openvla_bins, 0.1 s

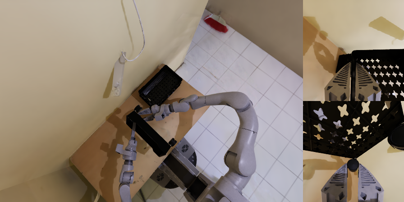R -88 117 1137, -90 27 35, -39 -86 -32, 43. L -123 172 1119, 10 -88 46, 21 -44 -87, 17. Camera 1366, -1 -23 -97

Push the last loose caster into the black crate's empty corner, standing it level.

130 128 126 127 127 127 123 128 128 128 128 128 128 0
